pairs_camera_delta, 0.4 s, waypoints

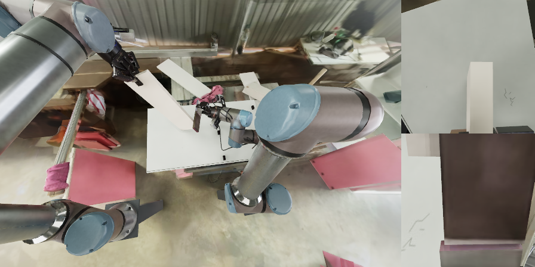R -2 -154 788, -72 -28 63, -48 -46 -75, 60. L -248 -215 514, 38 46 80, 16 -89 43, 16. Camera 781, 8 -42 -90

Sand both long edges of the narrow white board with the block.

R: position x=-97 y=-99 z=-168 rotation rx=+1.2 ry=+0.8 rz=+1.3 grip=-40 | L: position x=+0 y=+0 z=+0 grip=-16
